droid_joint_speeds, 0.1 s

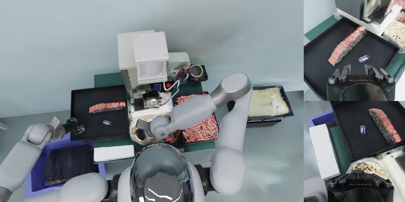R joints 24 67 -89 125 107 -29 38, 292 90 129, 20 44 -87, 93 -36 3, 4. L joints 9 14 56 -113 -56 18 35, 371 353 167, 39 -47 -79, -76 -65 0, 39. Camera -6 12 1288, 38 -3 -92, -11 -99 -2

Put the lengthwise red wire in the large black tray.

[-0.18, 0.65, 0.21, -0.49, 0.51, 0.33, 0.49, 1.00, 0.00, 0.00, 0.00, 0.00, 0.00, 0.00, 0.00, 0.60]
